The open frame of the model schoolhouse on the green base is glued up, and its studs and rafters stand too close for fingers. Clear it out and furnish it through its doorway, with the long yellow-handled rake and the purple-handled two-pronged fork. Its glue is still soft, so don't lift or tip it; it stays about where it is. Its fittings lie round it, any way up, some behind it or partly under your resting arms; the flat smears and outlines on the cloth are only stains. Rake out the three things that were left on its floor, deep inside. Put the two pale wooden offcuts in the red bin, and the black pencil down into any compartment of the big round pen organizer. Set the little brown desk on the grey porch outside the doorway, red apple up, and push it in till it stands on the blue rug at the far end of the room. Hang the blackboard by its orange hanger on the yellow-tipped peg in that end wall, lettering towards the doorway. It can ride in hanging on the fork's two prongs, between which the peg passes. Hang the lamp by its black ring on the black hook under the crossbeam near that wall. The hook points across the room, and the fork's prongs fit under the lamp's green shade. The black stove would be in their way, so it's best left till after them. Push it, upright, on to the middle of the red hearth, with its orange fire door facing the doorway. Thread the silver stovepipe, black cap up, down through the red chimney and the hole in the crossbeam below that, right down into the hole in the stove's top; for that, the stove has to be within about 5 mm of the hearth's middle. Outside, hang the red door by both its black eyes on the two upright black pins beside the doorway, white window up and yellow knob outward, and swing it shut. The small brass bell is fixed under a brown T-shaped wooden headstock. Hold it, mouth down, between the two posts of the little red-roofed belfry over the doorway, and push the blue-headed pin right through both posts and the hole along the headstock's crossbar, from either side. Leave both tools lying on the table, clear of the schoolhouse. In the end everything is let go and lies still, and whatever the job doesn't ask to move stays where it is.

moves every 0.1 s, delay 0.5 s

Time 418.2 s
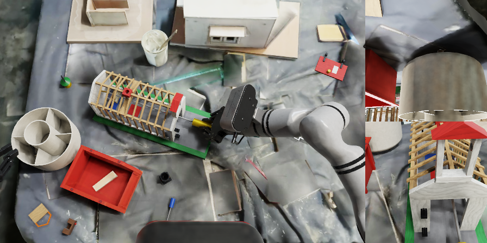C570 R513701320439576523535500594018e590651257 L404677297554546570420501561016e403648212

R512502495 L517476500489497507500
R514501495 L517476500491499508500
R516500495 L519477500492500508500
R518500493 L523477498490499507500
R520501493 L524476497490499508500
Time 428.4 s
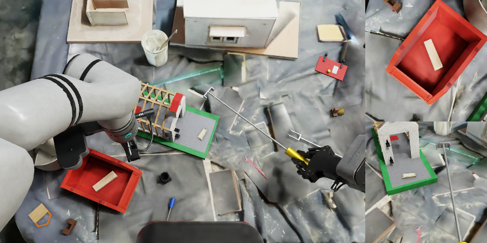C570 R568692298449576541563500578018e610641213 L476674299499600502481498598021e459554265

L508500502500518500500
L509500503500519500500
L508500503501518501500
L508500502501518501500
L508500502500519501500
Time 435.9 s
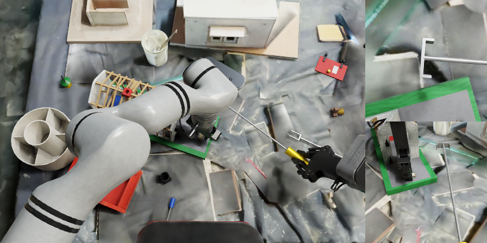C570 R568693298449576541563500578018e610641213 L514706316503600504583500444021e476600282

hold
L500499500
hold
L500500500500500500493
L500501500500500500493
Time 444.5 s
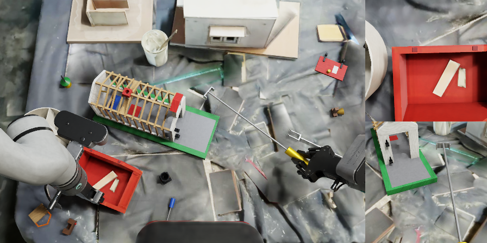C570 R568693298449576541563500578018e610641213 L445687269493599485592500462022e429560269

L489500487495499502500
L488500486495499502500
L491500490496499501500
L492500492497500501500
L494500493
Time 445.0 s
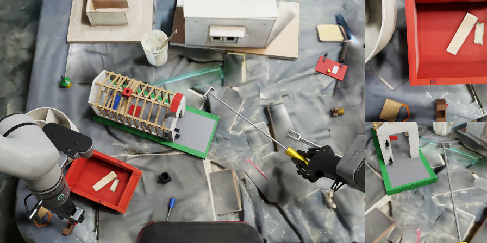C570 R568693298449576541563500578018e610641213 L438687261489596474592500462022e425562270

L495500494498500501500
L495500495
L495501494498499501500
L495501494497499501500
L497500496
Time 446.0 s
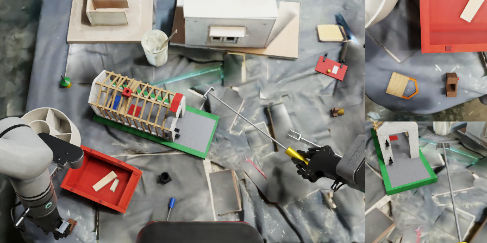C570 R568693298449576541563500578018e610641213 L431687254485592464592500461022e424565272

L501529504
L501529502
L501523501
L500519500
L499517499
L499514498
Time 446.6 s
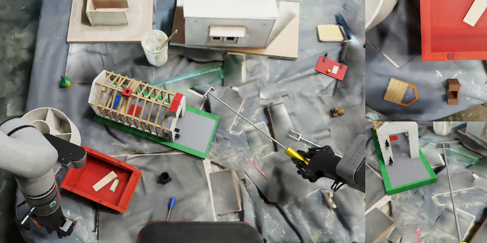C570 R568693298449576541563500578018e610641213 L432696255485592465593500462022e426570276

L499511498
L499509498
L499508498
L499508498
L498507497
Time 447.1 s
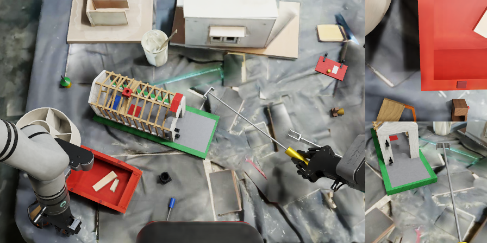C570 R568693298449576541563500578018e610641213 L432704255485592464592500462022e429577281

L498507497
L499505498
L500503499
hold
hold
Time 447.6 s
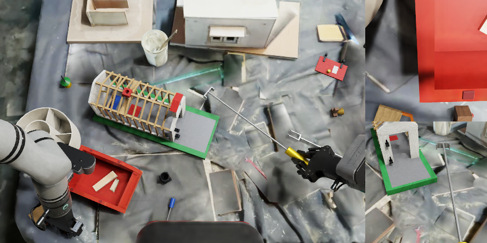C570 R568693298449576541563500578018e610641213 L431708254485592464592500462022e430581283

hold
L499501501501499499478
L499500500501499499478
L499499500500500500485
L500500500500500500485
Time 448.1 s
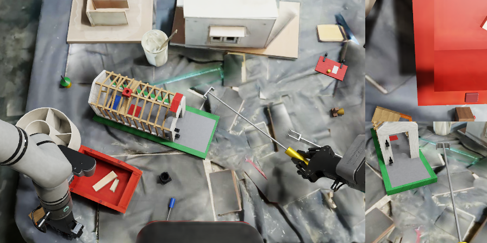C570 R568693298449576541563500578018e610641213 L431709253485592464592500462022e430582284

L501500500500500500485
hold
hold
hold
hold
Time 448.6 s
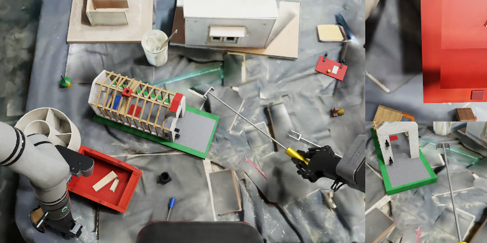C570 R568693298449576541563500578018e610641213 L431709254486592464593500462016e429580283

L500489501
L500478501
L512476506501494500490
L524478509502489501490
L532486505501489500490
L534493500500490500490
L535497497500489500490
L522499499500494500490
L522499498500494499490
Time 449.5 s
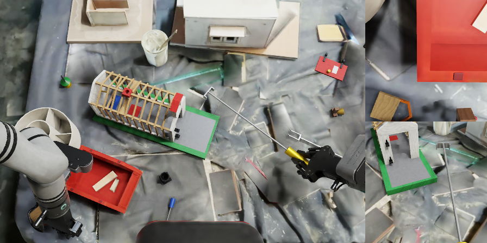C570 R568693298449576541563500578018e610641213 L438700255489592463596501472016e430575281

L530498497500490500490
L537498497500490499490
L523499498501495499490
L522500499501494500490
L530500498500490500490
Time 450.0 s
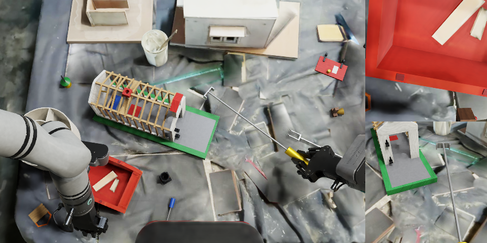C570 R568693298449576541563500578018e610641213 L451698254494592462599501487016e436573281

L537501499500489499490
L521501499500494500490
L520504502500493500490
L525507504500489500490
L524507504500491499490
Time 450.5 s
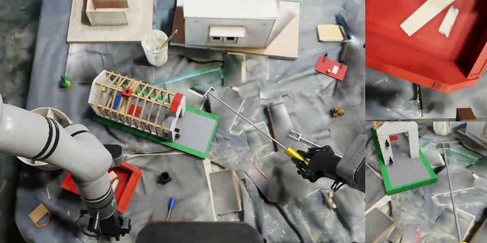C570 R568693298449576541563500578018e610641213 L466697252501592462600500504016e443573282

L513511504500494499490
L507514505500495499490
L503514504500495500490
L503511503500496500490
L502506502
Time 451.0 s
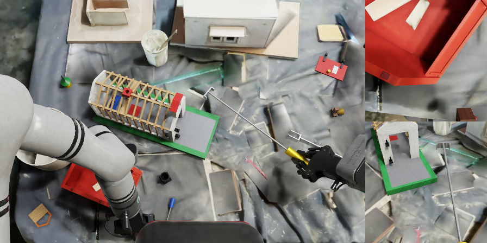C570 R568693298449576541563500578018e610641213 L479700253508592463598500521016e449577284

L500506501
L499507501
L499508500
L500509501
L499509501
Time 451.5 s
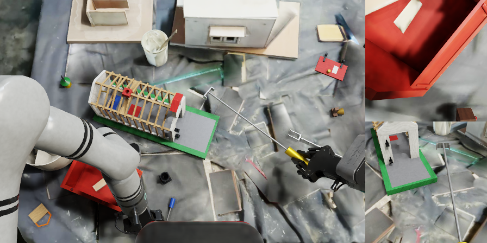C570 R568693298449576541563500578018e610641213 L481705255511592463596499527016e450581285

L499505500
L499502500
hold
hold
hold
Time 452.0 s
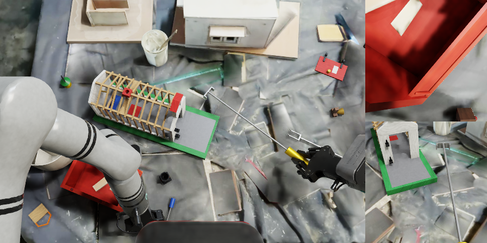C570 R568693298449576541563500578018e610641213 L481708255511592463596499527016e451583286

L499501500500500501514
L499501500500500501512
L500500501500500500509
hold
hold
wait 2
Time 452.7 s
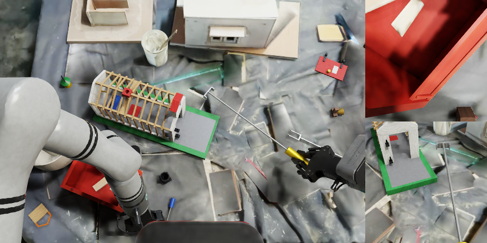C570 R568693298449576541563500578018e610641213 L481709254511592463596500527025e451584286

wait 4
L499489503500500500521
L498479507500500500521
L498469508500503500513
L497464507500505500500
L497476505500511500500
L498490502499517501500
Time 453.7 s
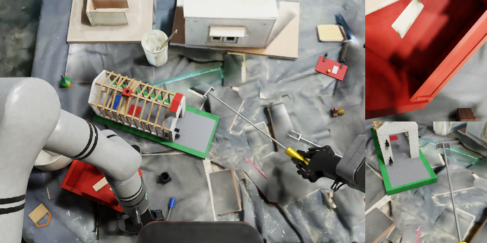C570 R568693298449576541563500578018e610641213 L480706255511592463596500528039e450581285

L499497500499519501500
L499498498499519501500
L498499499499519502500
L498499499498520502500
L498500498498520501500
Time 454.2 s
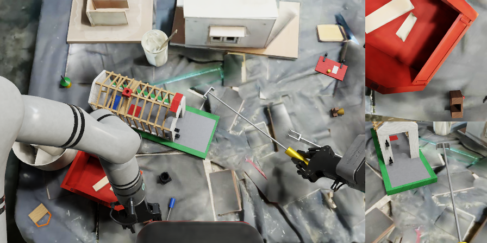C570 R568693298449576541563500578018e610641213 L479695258505592461599501513046e448575283

L499500498498519501500
L499500499499520502500
L499500500499520502500
L498500499498520501500
L498501500499519501500
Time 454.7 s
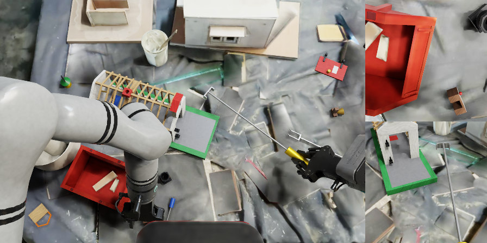C570 R568693298449576541563500578018e610641213 L479694258488591459597502475046e458578283

L499501500499519502500
L499500500499520502500
L499500499499520501500
L499501500498520501500
L499501501498519501500
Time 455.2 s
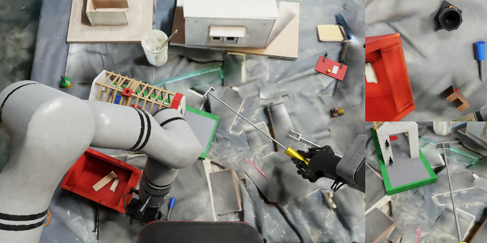C570 R568693298449576541563500578018e610641213 L478694258474589463584502446046e466580282

L498501500499519502500
L499500500499520502500
L499500500499520501500
L499500501499519501500
L499500501499519501500
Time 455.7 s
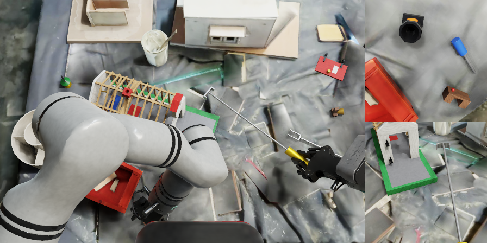C570 R568693298449576541563500578018e610641213 L478694258460588473558501419046e475582278

L499501500500512501500
L499501500500504500500
hold
hold
hold
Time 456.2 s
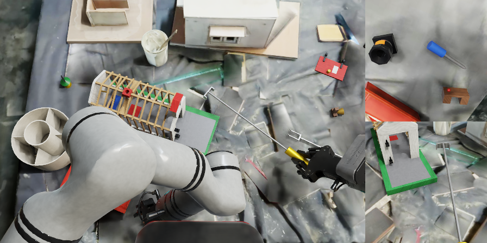C570 R568693298449576541563500578018e610641213 L478694258453587485530500405046e481583275

hold
L505510502
L511518503
L507514501
L503513500
L502516501
L502516500
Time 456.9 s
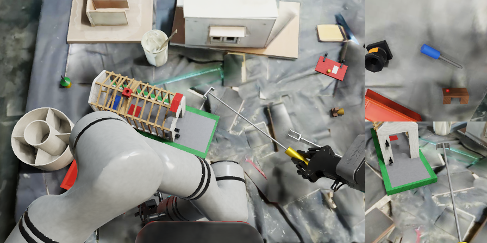C570 R568693298449576541563500578018e610641213 L480696259453587487527500404046e484585274

Re500500500 L501509499e502512501
L501507500
L501504499
L498505499
L496506499
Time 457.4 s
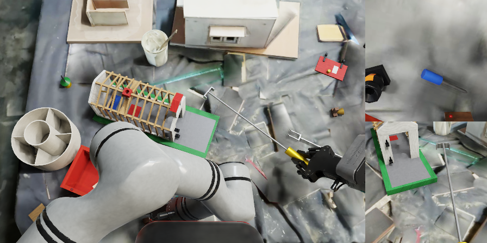C570 R568693298449576541563500578018e610641213 L482703259452587487527500404046e487591273

Re500500500 L497505499e499507502
L497505498
L497506498
L496507498
L496506499
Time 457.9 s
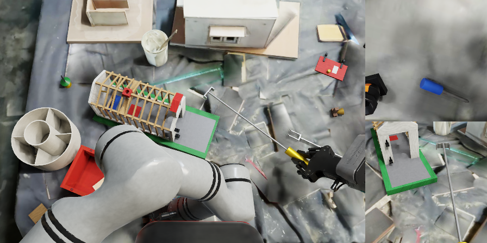C570 R568693298449576541563500578018e610641213 L482706260452587487527500404046e487594274

L497503499
L499501499
hold
hold
L499500500500501501460
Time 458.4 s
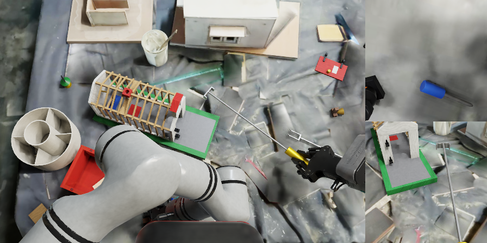C570 R568693298449576541563500578018e610641213 L481708259452587487527500404046e486596274

L499500500500501501460
L500500500500500500465
L500500500500500500465
L500500501500500500465
hold
hold
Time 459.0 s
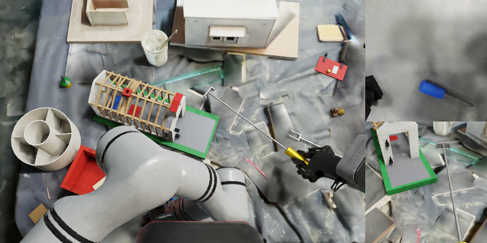C570 R568693298449576541563500578018e610641213 L481709259452587487526500404036e486597274

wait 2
L501489501
L502479501
L514474512500502494490
L524474522500503489490
L527477527501502487490
L524480525501502488490
L523482523501502489490
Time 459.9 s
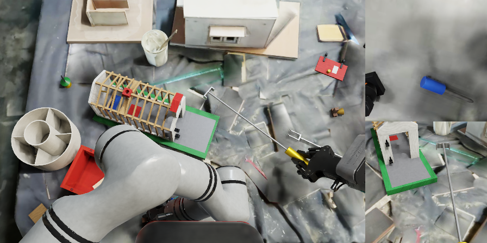C570 R568693298449576541563500578018e610641213 L481705259451586487526500404036e485594275

L515490514501501493490
L515490514500501492490
L520486518500503488490
L521485520501502488490
L518486517500503487490
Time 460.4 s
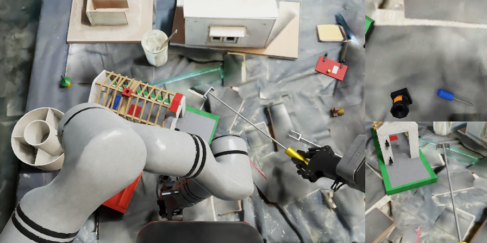C570 R568693298449576541563500578018e610641213 L493693271470595489520495402036e476583278

L519486517500504483490
L515488516501503481490
L512491513500503482490
L508493509500503482490
L506495506500503481490
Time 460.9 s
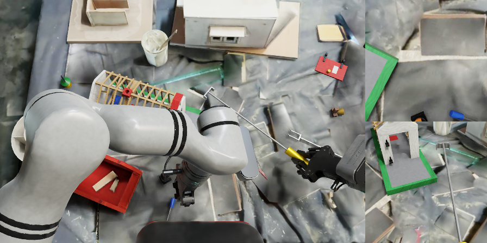C570 R568693298449576541563500578018e610641213 L503687279490599490512491401036e465579281

L503497504500504482490
L502499503500503482490
L503501501500503482490
L503503502500503482490
L505506501500503482490
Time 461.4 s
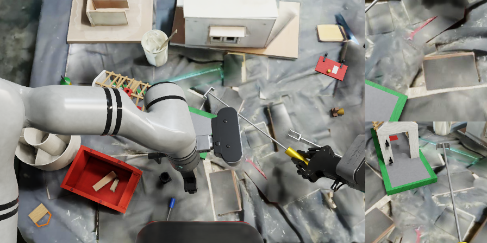C570 R568693298449576541563500578018e610641213 L508683284522597490501489401036e444579284

L505509501499502482490
L507512500499502482490
L509516499498502482490
L513520497497503482490
L515524496497502482490
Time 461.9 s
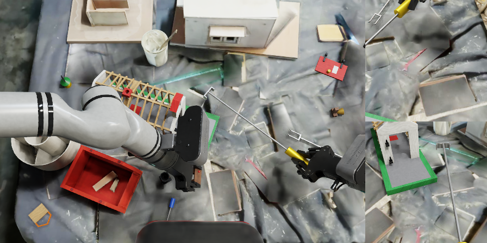C570 R568693298449576541563500578018e610641213 L510685284548587487489492401036e425590283

L516524495497502482490
L515521495496502485490
L512512495496501490490
L509509495498501493490
L507511499499501494490
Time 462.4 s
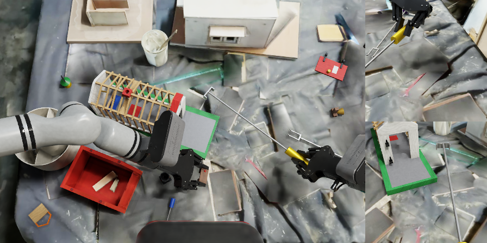C570 R568693298449576541563500578018e610641213 L515695285574565483478499402036e413617277

L506511499498501496490
L506507498499501496490
L504505498
L502506499
L502505500
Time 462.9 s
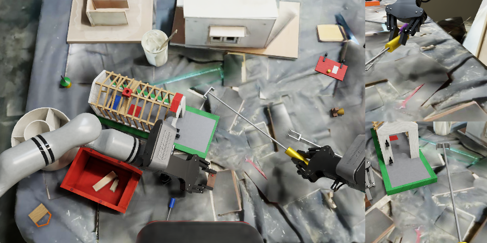C570 R568693298449576541563500578018e610641213 L518702285582553479475500403036e415635270

L502505500
L502505500
L502503500
L502500500
hold
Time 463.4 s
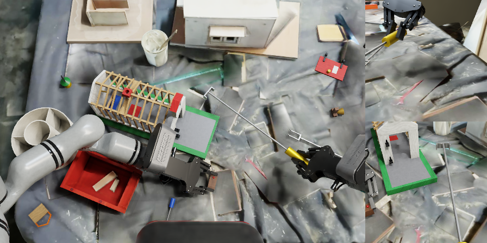C570 R568693298449576541563500578018e610641213 L519706284583551478474500403036e418640269

hold
hold
L501500500500499500514
L501500500500499500512
L500500500500500500510
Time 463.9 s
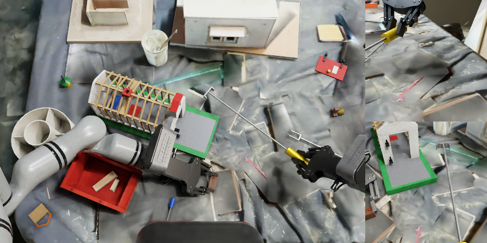C570 R568693298449576541563500578018e610641213 L520708284584550478474500403036e419641268

hold
hold
hold
hold
hold
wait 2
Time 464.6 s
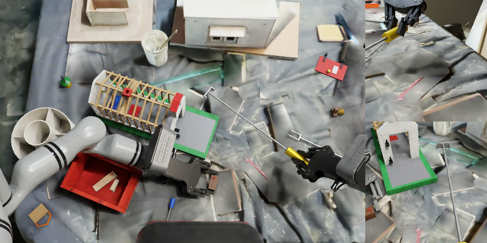C570 R568693298449576541563500578018e610641213 L520708284584550478475500403047e418640268

hold
L491492502500500500482
L483484505500500500482
L486480512499494505489
L493480516498490510494
L501483519499489513494
L507486521500488514494
L511485519501489514504
L510485520500489514500
L511485520501489513500
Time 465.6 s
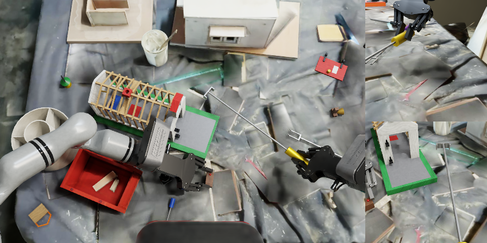C570 R568693298449576541563500578018e610641213 L517699288580557484485493401036e415629273

L511486518501489513500
L510487515500490513500
L509488513499489513500
L507492510497488512500
L507494507497488511500
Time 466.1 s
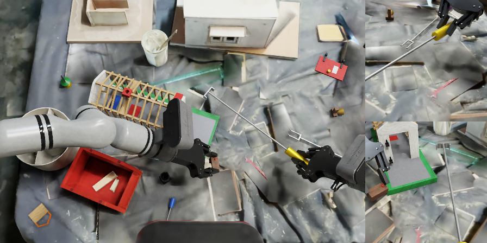C570 R568693298449576541563500578018e610641213 L521694296567574497511487401035e423607283

L502499503496487511500
L501501500495487510500
L498504498494486509500
L496507496494485509500
L494509493494485509500
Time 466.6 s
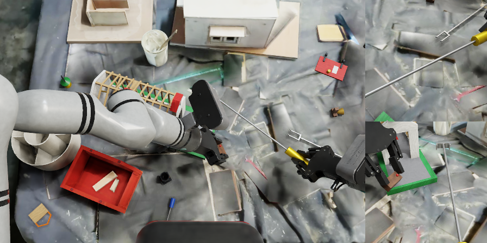C570 R568693298449576541563500578018e610641213 L524690302546589507540486410035e447583285

L493510491494485508500
L493510490494485508500
L493510488494484508500
L494510484495484507500
L494509481495484508500
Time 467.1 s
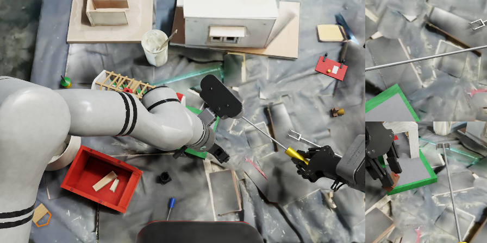C570 R568693298449576541563500578018e610641213 L522693300529595507567485427035e462577282

L496507475497485508500
L497506473498486507500
L498504479499492505500
L499503484500494503500
L499502484501495503500
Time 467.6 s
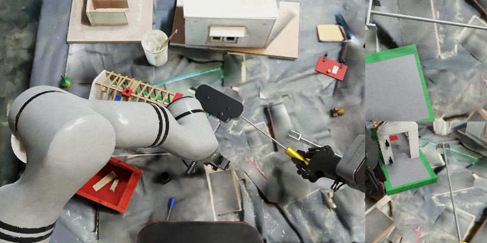C570 R568693298449576541563500578018e610641213 L519697294515599504586489450035e472576277

L500501485501496503500
L501501489500497502500
L500502491500497502500
L499501492500497502500
L499501492500498502500
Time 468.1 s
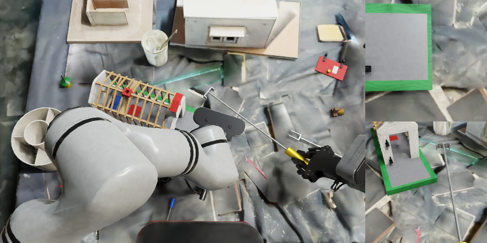C570 R568693298449576541563500578018e610641213 L518699283506600505594496467035e482575270

L499501492500497502500
L499501491500497502500
L498501494
L499501497
hold
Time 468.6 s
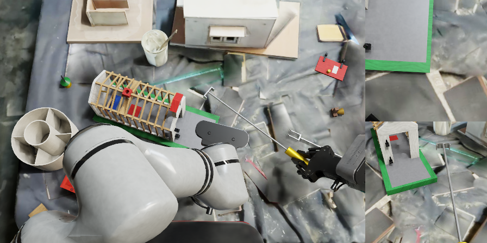C570 R568693298449576541563500578018e610641213 L519699279503600506596499473035e487574265

hold
hold
L500499507501503497500
L499498515501507495500
L498496526502510493500
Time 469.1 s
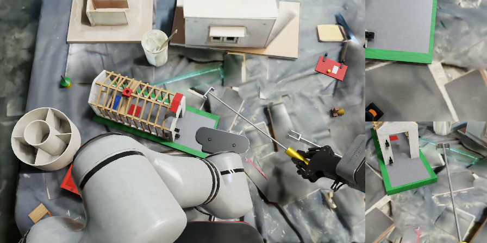C570 R568693298449576541563500578018e610641213 L518699277501600506597500475035e487573265

L498495531503512492500
L497495530504513491500
L498496526504513490500
L498497520504513490500
L498498516504513490500
L498499511505514490500
L498499509505514489500
